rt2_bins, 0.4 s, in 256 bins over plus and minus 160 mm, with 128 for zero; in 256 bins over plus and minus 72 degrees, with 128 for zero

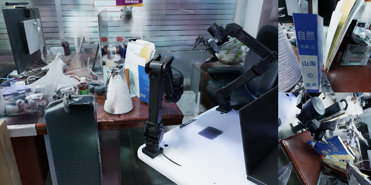R 120 -153 316, 30 81 -51, 62 24 74, 87. L 270 14 167, 99 -10 -2, -10 -99 3, 15. Camera -586 900 633, 69 -61 -39, -67 -74 0

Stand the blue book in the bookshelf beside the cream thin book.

0 128 128 128 128 128 128 1 130 130 126 132 127 130 254
